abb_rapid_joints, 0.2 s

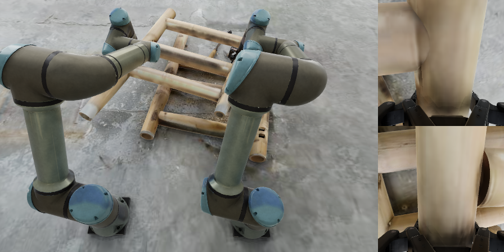R joints 77 -59 85 -125 -84 8, 730 -286 121, 18 7 -98, 34 93 13, 71. L joints 77 -58 87 -137 -87 13, 757 249 126, 31 -1 -95, 40 91 12, 76. Camera -155 -17 952, 52 -1 -85, 1 -100 2
T_ROB_R: MoveAbsJ [76.6,-58.9,84.7,-125.5,-84.5,8.4], vmax, fine, tool0;
T_ROB_R: g_MoveTo 71.4;
T_ROB_L: MoveAbsJ [77.1,-58.2,87.0,-136.7,-87.0,13.0], vmax, fine, tool0;
T_ROB_L: g_MoveTo 75.6;

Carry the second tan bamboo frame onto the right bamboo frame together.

T_ROB_R: MoveAbsJ [75.3,-58.3,84.2,-125.0,-84.3,7.0], vmax, fine, tool0;
T_ROB_R: g_MoveTo 31.4;
T_ROB_L: MoveAbsJ [75.8,-57.8,86.6,-136.4,-86.6,11.7], vmax, fine, tool0;
T_ROB_L: g_MoveTo 36.0;
